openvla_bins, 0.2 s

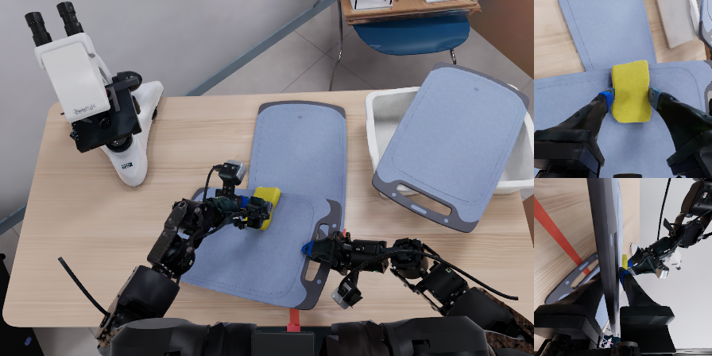R 78 145 865, -87 1 50, -44 -50 -75, 7. L -17 58 943, 59 -6 81, 80 15 -57, 51. Camera 994, -6 -40 -91

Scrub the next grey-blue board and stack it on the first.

128 128 128 128 128 128 0 108 126 141 122 123 121 27
